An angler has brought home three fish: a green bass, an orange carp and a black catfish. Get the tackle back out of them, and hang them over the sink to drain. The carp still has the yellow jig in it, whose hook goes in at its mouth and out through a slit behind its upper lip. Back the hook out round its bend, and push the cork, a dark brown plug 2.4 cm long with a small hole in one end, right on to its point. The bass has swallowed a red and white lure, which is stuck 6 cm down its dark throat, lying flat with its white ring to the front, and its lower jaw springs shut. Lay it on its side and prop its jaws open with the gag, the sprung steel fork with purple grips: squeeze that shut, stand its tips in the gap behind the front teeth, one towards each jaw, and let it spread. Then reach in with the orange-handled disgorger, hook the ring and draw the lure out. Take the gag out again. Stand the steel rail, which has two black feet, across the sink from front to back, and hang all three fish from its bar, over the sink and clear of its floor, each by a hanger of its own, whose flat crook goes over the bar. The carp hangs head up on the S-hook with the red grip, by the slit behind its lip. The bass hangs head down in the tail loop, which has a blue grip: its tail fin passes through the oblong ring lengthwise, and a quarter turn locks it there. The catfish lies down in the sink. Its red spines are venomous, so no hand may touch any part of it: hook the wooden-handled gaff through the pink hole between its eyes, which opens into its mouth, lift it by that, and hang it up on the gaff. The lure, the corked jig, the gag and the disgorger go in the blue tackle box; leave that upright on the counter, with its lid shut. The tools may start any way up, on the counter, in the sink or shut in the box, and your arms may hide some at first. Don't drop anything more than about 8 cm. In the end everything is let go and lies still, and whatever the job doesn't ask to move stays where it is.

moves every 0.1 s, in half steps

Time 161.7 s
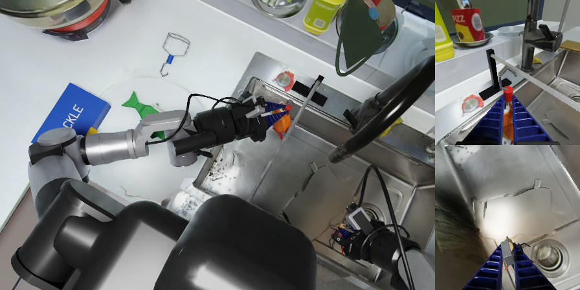C580 R586768247464587534579508561017e609654181 L546732320593521531532501405014e418706283

L498508501
hold
hold
hold
hold
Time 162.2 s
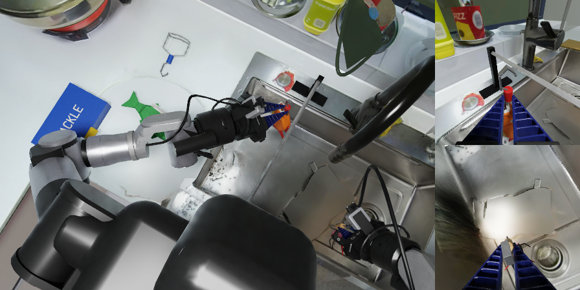C580 R586768247464587534579508561017e609654181 L546733321592522532533500406014e418707282

hold
hold
hold
hold
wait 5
L506500498497502505490
